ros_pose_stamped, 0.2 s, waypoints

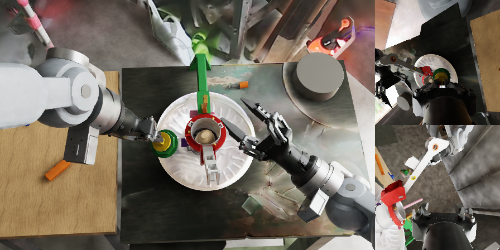R 505 5 178, 49 82 31, 16 -43 89, 72. L 445 149 149, 18 -39 -91, 17 92 -36, 14. Camera 92 60 959, 43 4 -90, 8 -100 0
right_pose: {position: {x: 0.5046, y: 0.0050, z: 0.1783}, orientation: {x: 0.258, y: 0.528, z: 0.807, w: 0.068}}
right_gripper: {position: 0.0720}
left_pose: {position: {x: 0.4448, y: 0.1487, z: 0.1489}, orientation: {x: 0.066, y: 0.974, z: -0.191, w: 0.106}}
left_gripper: {position: 0.0140}

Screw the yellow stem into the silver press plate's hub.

right_pose: {position: {x: 0.5169, y: 0.0243, z: 0.1863}, orientation: {x: 0.259, y: 0.520, z: 0.811, w: 0.069}}
right_gripper: {position: 0.0725}
left_pose: {position: {x: 0.4572, y: 0.1390, z: 0.1646}, orientation: {x: 0.009, y: 0.967, z: -0.231, w: 0.108}}
left_gripper: {position: 0.0000}
